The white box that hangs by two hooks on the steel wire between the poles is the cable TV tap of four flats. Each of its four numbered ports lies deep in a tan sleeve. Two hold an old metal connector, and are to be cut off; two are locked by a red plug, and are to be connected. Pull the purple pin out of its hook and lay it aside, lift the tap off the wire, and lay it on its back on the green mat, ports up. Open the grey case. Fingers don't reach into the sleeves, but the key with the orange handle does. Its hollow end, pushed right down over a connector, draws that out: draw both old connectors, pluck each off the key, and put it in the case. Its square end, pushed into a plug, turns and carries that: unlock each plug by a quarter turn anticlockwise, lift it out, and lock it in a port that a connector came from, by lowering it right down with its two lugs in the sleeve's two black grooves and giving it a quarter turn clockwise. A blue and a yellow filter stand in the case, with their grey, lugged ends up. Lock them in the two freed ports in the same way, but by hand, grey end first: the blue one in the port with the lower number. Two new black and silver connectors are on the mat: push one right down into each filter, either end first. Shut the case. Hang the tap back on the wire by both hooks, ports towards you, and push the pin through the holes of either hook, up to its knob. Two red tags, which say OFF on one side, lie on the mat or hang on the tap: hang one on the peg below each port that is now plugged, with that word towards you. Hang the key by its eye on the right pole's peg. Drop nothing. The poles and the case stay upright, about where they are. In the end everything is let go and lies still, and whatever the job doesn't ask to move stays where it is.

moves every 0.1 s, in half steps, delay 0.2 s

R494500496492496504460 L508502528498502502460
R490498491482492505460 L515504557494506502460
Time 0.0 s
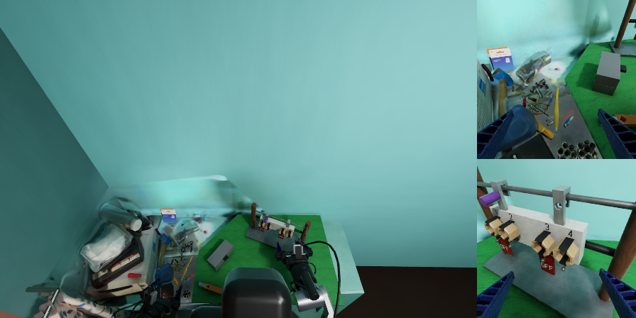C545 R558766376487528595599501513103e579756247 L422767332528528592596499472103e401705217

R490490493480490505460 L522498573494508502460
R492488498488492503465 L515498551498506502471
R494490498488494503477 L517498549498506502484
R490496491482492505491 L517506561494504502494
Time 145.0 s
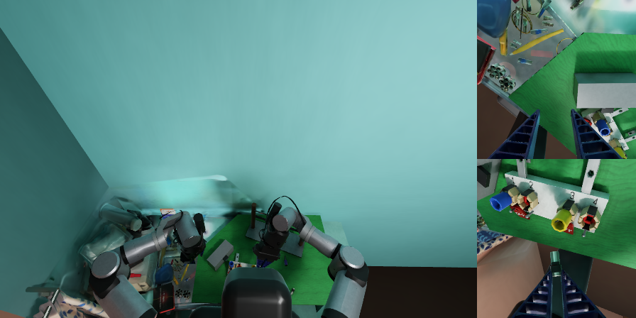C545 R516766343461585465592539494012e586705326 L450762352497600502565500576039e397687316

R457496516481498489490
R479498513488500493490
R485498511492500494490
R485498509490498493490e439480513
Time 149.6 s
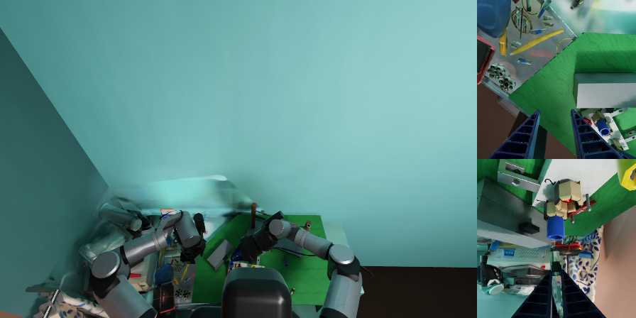C545 R488770353427565481527502404012e587707325 L450762352497600502565500576039e397687316

R500508500
R500504498
hold
hold
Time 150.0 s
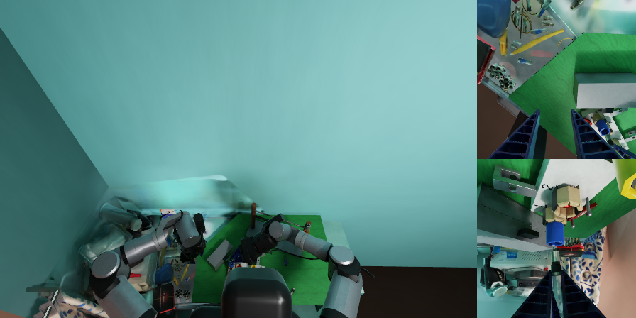C545 R487772353426565482524501403012e588709324 L450762352497600502565500576039e397687316

R502506500500500502490
R502512500498500504490
R500512500
R498508500
R498508500
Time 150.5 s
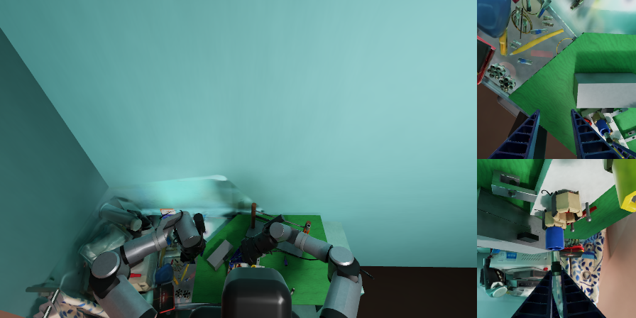C545 R488773353425564482524500403012e588710324 L450762352497600502565500576039e397687316

R500510500
R500512500
R500514502
R500512502
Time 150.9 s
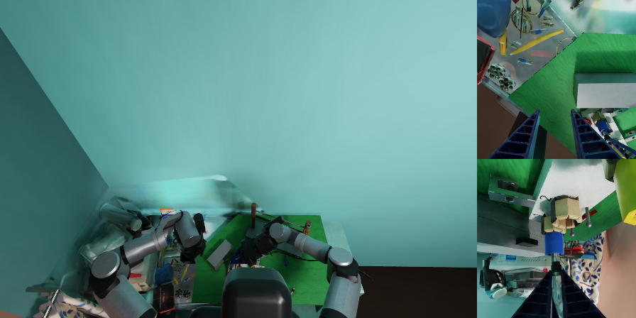C545 R487775353425564482524500403012e587711324 L450762352497600502565500576039e397687316

R500512500
R500514500
R500512500
R502508500
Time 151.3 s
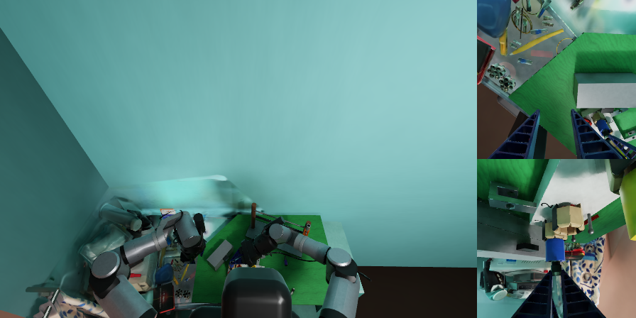C545 R487777353425563482524500403012e587713324 L450762352497600502565500576039e397687316

R502504500
R502504500
R502504498
R502504498
R500504498
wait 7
R502502500500500498523
R502502500500500498523
R500470500500500500517
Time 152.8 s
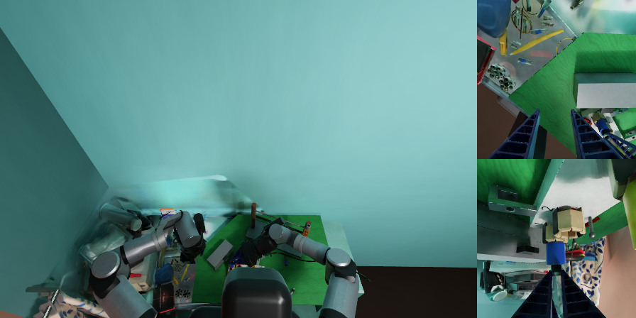C545 R487778353425564482524500403016e587712324 L450762352497600502565500576039e397687316

R498438502
R518442495506496494500
R539462484513492487500
R557484477515490479500
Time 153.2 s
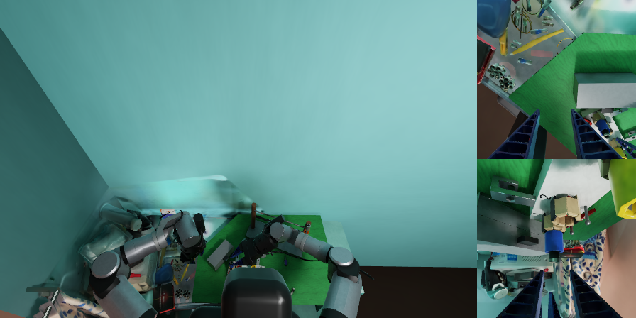C545 R489771353427566482524500403033e590707323 L450762352497600502565500576039e397687316

R562494473517490477500
R547498479513492483500
R549498479513490483500e525472483
R559502477515488479500
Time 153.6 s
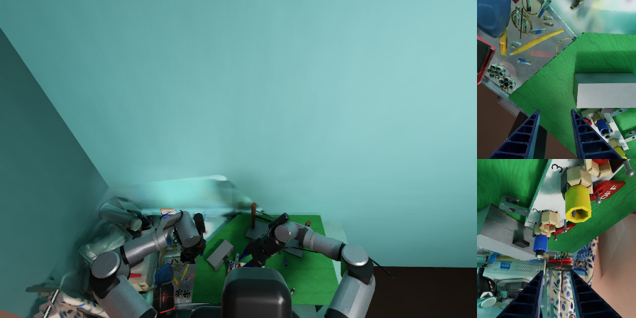C545 R500770349437576485530506405033e596698321 L450762352497600502565500576039e397687316

R547498481513490485500
R547500479513490483500
R559504477515488479500
R547502481513490483500
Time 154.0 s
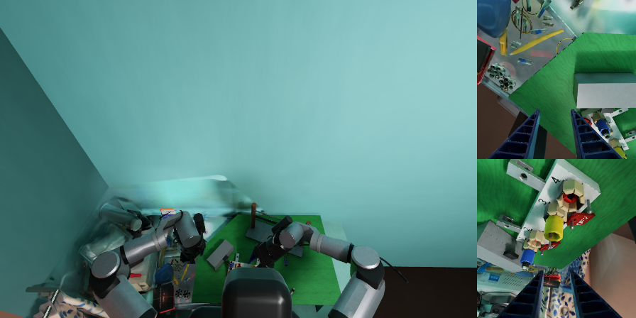C545 R512771345449585489537511408033e601692318 L450762352497600502565500576039e397687316

R547506479513490483500
R559508477517486479500
R543504482511488485500
R541506482511488483500
